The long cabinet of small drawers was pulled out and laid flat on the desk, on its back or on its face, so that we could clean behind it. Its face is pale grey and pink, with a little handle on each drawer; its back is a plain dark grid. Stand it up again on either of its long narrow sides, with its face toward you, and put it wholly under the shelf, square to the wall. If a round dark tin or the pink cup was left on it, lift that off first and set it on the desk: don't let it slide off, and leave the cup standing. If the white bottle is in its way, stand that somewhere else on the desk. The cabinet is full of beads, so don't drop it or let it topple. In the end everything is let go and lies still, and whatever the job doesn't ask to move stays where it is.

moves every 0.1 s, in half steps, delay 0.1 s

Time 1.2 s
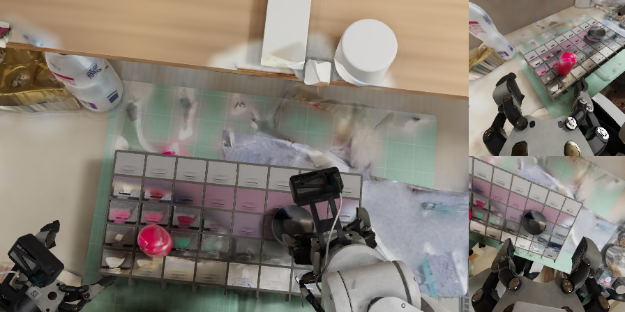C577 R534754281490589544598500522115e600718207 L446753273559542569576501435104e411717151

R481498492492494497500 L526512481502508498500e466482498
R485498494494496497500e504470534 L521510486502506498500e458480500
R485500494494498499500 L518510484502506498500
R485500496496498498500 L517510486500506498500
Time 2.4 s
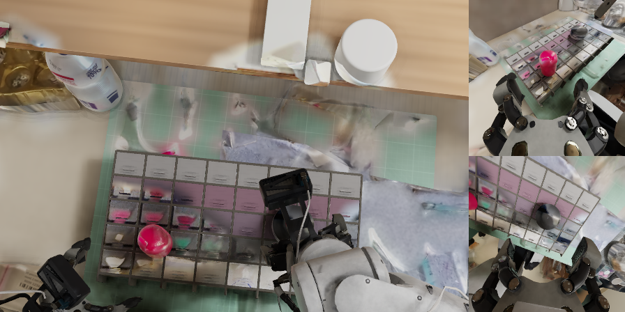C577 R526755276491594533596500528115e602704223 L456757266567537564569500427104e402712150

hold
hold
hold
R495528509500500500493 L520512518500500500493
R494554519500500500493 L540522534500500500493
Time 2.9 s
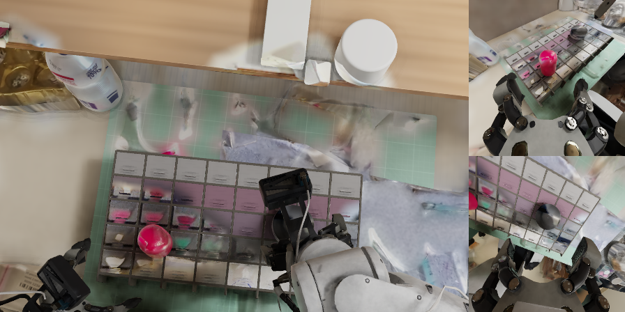C577 R525755277491594533596500528114e601705223 L457758266567538564569500427102e401712151

R495554513 L536518532
R497544510 L531514529
R495540511e494506501 L527516527
R497538510e496504502 L527514525
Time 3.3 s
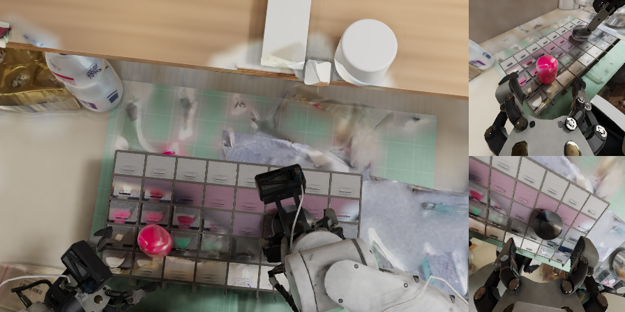C577 R524765280491594532596500528109e599709223 L464762272567538563568500427097e403719156

R499530508 L520512520
R499522508 L516508516
R498516502 L509506511
R498514502500500500495 L509504511500500500495
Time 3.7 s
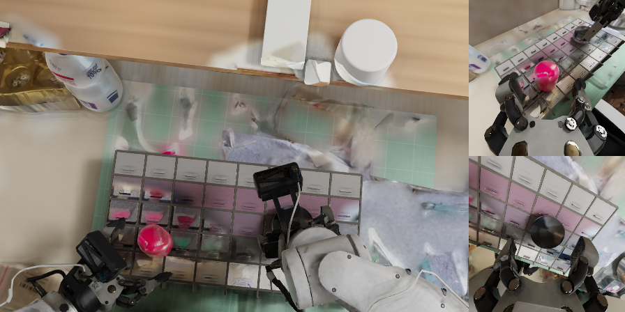C577 R524770282491594532596500527109e598710223 L468764275568538563568500427097e405723160

R498514502500500502495 L509506509500500500495
R498514502 L509504511
R498512502 L507504509
R498510504 L507504509
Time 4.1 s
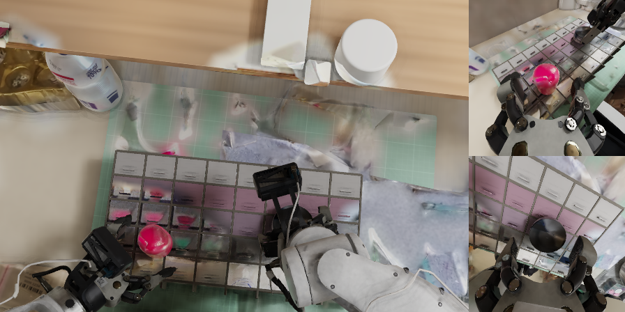C577 R524772282491594532596500527105e597711223 L469765276568538563568500427093e406724162

R498512504 L507506509
R498508502 L505504508
R498504500500498500460 L502502504500500500460
R500502500500498500460 L500500502500500500460
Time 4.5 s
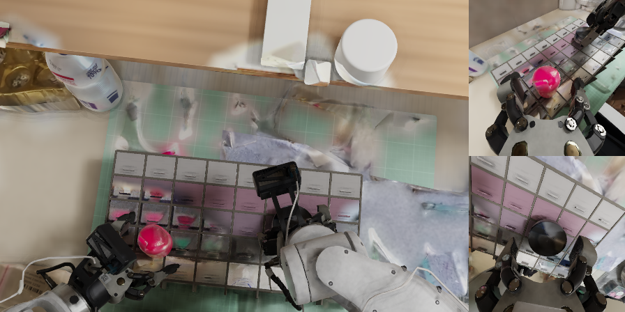C577 R524774283490594532596500527099e597711223 L470765278568538563568500427087e407725163

R500502500500500500460 L500500502500500500460
R500500500500500500460 L500500502500498500460
R500500500500500500460 L500500502500498500460
R500500500500500500460 L500500500500500500460
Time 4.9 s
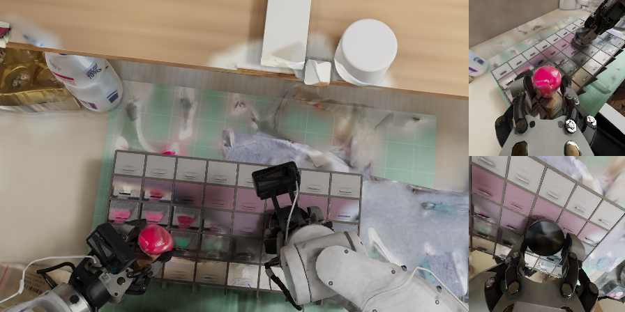C577 R523774283490594532596500528070e597711223 L470765278568538563568500427051e407725163

R500500500500500500460 L500500500500500500460
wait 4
R500470500 L500470500
R500440500 L500440500
R499450506 L500450502
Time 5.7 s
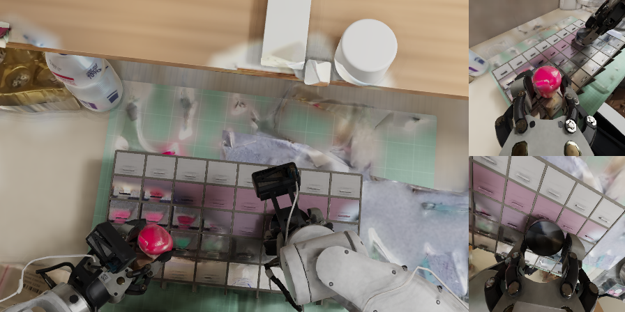C577 R524773282491595531596500528070e597711223 L470764278567538563569500427051e407725163

R501480508 L500482500
hold
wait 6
R530502499500504500490 L471502513500492500490
R558504498500508500490 L444504526500484500490
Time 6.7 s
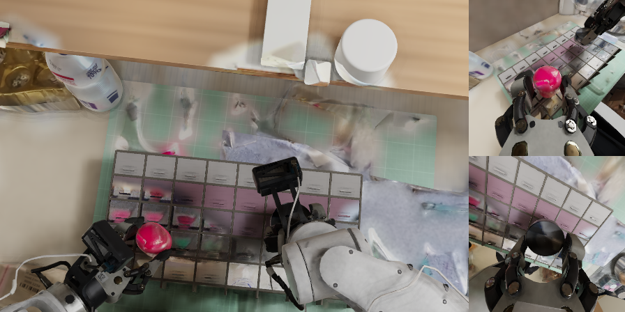C577 R524767283490594532596500528070e598708223 L470758278567537564569500428051e407724162

R574506498500510500490 L429508530500480500490
R572508496500508500490 L429510530500480500490
R572508496500508500490 L429512530498480502490
R572508494500508500490 L431512529498480502490
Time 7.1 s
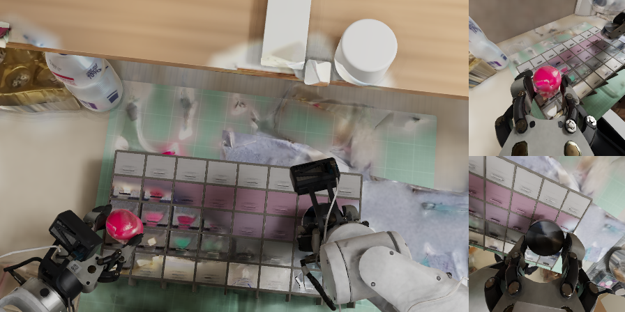C577 R538768283492594533598500522070e606706215 L457759284558537572578500437051e407724161

R572508496500510500490 L429510530500480500490
R572508496500510498490 L429508530500480500490
R572508496500510498490 L429508532500480500490
R574510496500510500490 L429510532500480500490
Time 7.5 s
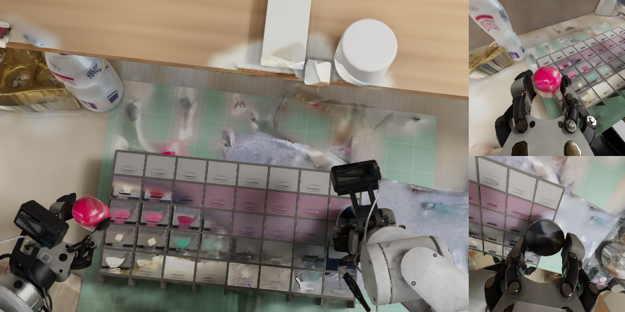C577 R552769282494594533599500516070e611702207 L443760289548538579585500448051e408724161

R576510498500510500490 L429510532500478500490
R576510498500510498490 L429510532500478500490
R574518496500510498490 L433516529500478500490
R572526496498510500490 L433526529500478500490
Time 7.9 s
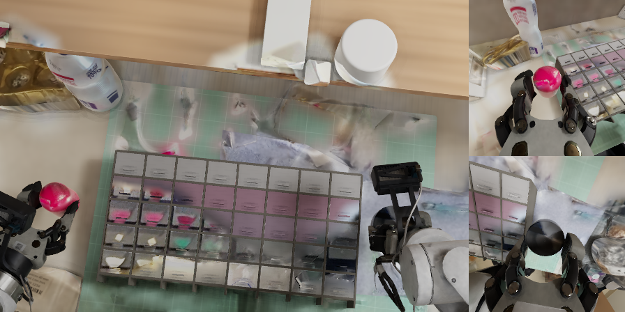C577 R565770282496594534599500511070e615698200 L431762295538537585591500459051e409726163

R568526495498510500490 L440526526500480500490
R558536498500506500490 L448540524500490500490
R550550497 L456550521
R536544494e497514488 L467544514
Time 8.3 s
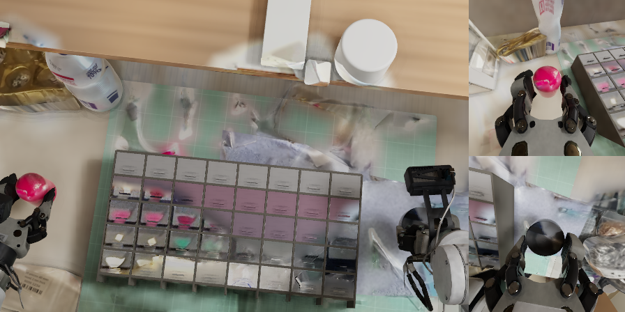C577 R579776282497594535600501506070e617696195 L418769300527537589596500471051e410728167

R523542491e495518492 L479540510
R514542497 L485540508
R512542497 L488542505
R510534497 L490532505
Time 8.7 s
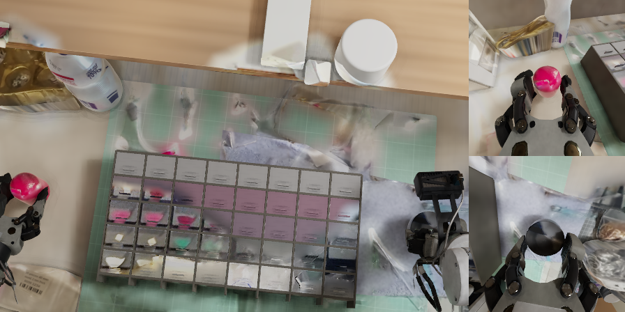C577 R584784282498594534600500505070e617698193 L414777302527537589596500471051e408730170

R506526497 L494524505
R504522498 L496520504
R502520498 L498518502
R500518498 L498514502
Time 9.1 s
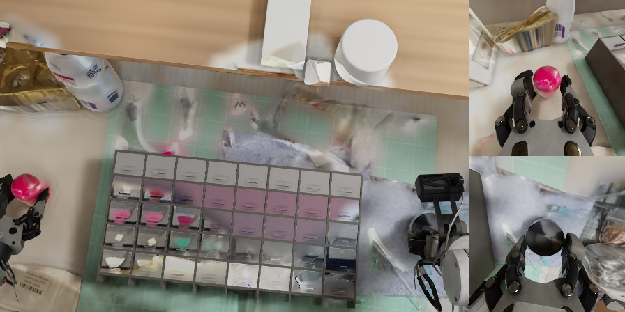C577 R585789282498594534600500505070e616699194 L413782302527537589596500471051e408730172

R500516498 L498514502
R500514498 L498512504
R500514498 L498512502
R500512498 L498510502
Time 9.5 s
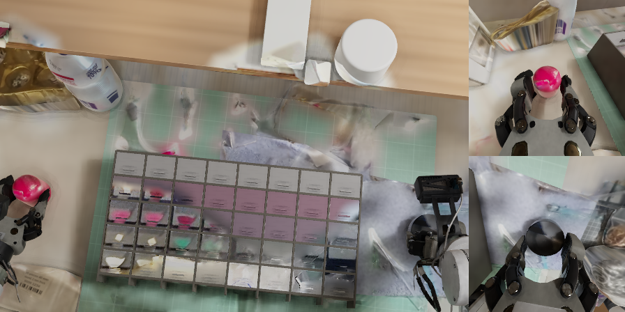C577 R585791281498594534600500505070e616700194 L412784302527537589596500471051e408731173

R498512498 L498510502
R498508498 L500506502
R498506498
R498504498
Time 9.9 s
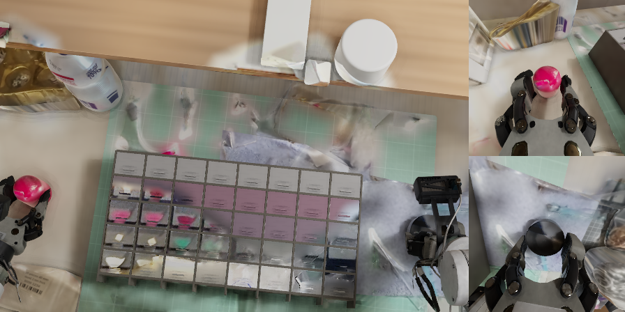C577 R585792281498594534600500505070e615701194 L412785302527537589596500471051e408731174

hold
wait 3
R500502500500500500536 L498500500500500500536
R500500500500500500536 L498500500500500500536
R500500500500500500531 L500500500500500500531
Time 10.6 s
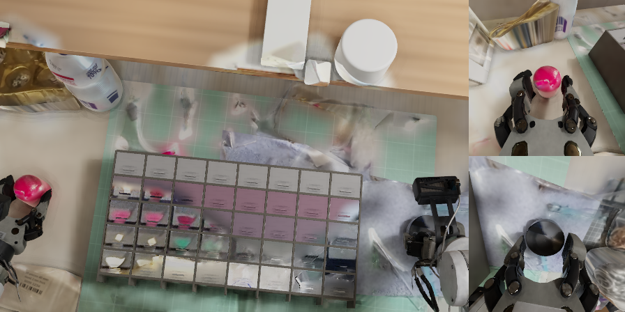C577 R585793281498594534600500505084e615701194 L412785303527537589596500471065e407731174

R500500500500500500511 L500498500500500500511
hold
hold
hold
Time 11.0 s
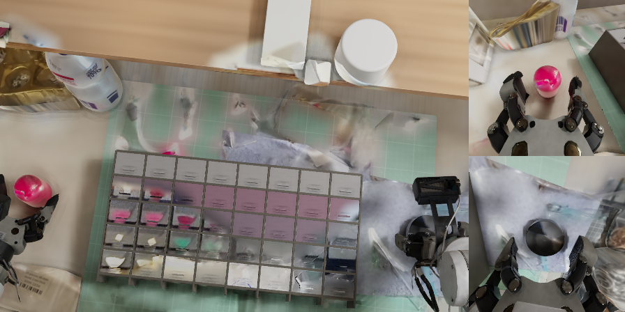C577 R585793281498594534600500505105e615701194 L412785303527537589596500471085e407730173

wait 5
R501476494 L491468471
R501452488 L482436444
R495438490 L496426442492502499500
R488436497 L515432454483504496500
R474448505501498508500 L540444482477508492508
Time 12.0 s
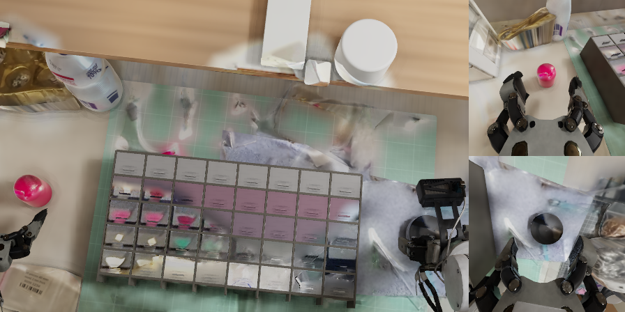C577 R584785279498594533600500505105e617697192 L411774294528541587595498470085e406726165

R467462510500498516500 L555462502469508489508
R461470514498500520500 L564466517467510489510
R458472519498500520500 L571462525469512489506
R474482517499500512500 L544474519483508494500
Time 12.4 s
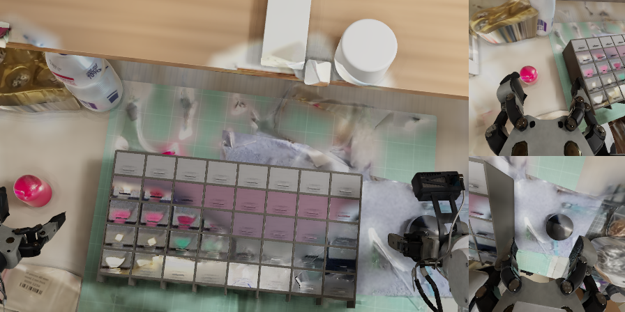C577 R577778280487594532599512506105e618696192 L422768293537559572593482467095e404727168

R470486517499498514506 L542474520483508494506
R456482519498498520506 L556480514471508489505
R469486515499500512500 L542474520483506494500
R470484517499500512500 L542476520483508494506
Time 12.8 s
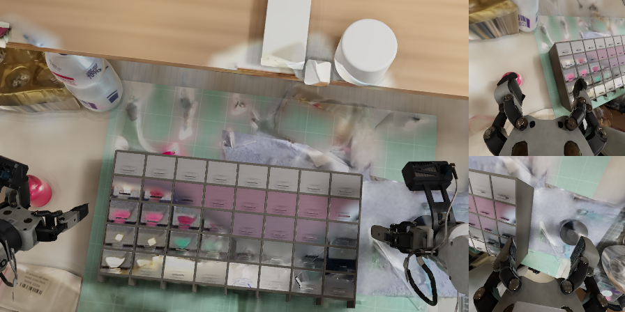C577 R569775283476592530597523507110e616698195 L432764295544567559590471466101e401730180

R456482519496500519500 L556478516471510489506
R468484518499500514500 L540478518481506494500
R470484517499500514500 L540478520481506494506
R458482521498498518500 L556480516469508489505e466486594
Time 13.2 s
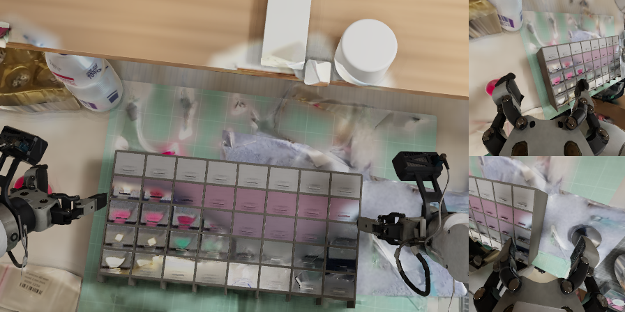C577 R562772286467590529594533506110e615701197 L440760297551573545586461467107e399732193

R467486516499498514500e487522511 L540478520481506492500e455478569
R467484516499500514506e487524509 L532486517481508496506
R456484517496500519506 L550486513469508491506
R444480522497498525506 L558486520469510489508e496478597
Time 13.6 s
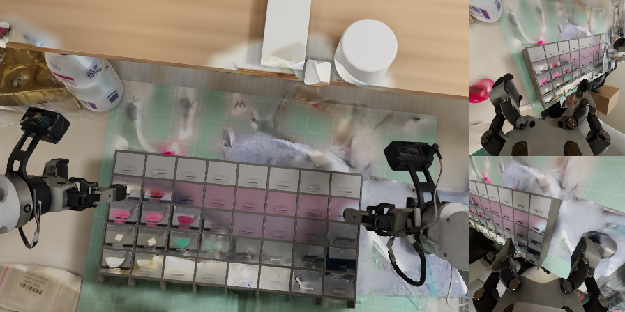C577 R555770289457586527590543507114e613704200 L450757299558577528581449472114e394729208

R450480523498498522500 L552494521473508491505e491472583
R470486517499500512500 L524506514482504498500
R479488510499500508500 L511516509494502499500
R485490508499500508500 L505528506e480486504
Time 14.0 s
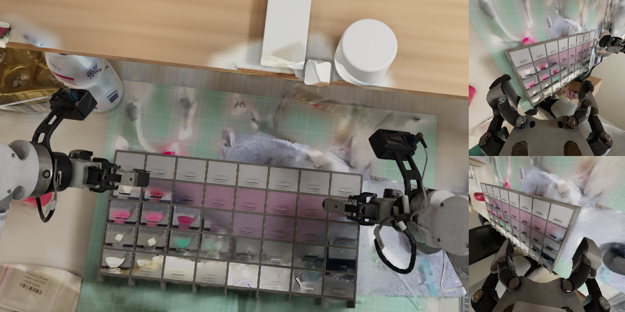C577 R546767292446580525584554507118e609708204 L458756302563577513577441477119e394726221

R487492507501500506500 L506530501e472482503
R489492507500500504500 L498528498
R491492507500500504500 L502520500
R493494507 L502518502e479482506
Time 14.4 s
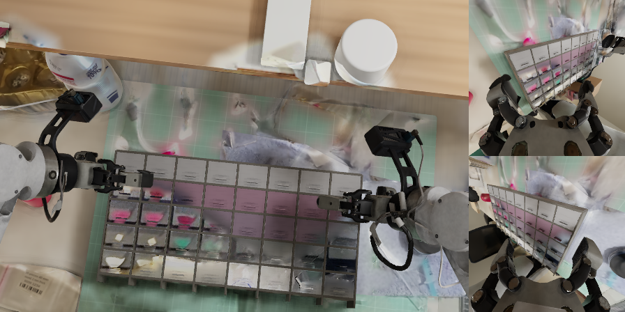C577 R543766293443579525582557507118e609709205 L459761302563577513577441477119e391724222

R494494505500500504500 L502516500e473478507
R494494505 L494516501
R494496505498500504500 L500514502
R492496503 L500514502
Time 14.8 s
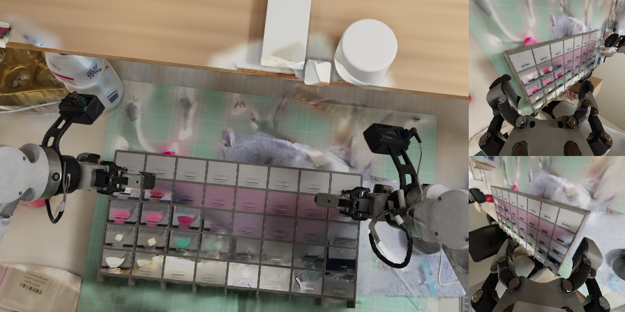C577 R542765293442577525581559507118e608709205 L459763302563577513577441477119e388721222

R496496504 L500510502e485484508
R498496502 L502504502e485484508
R500496502 L494504503
hold
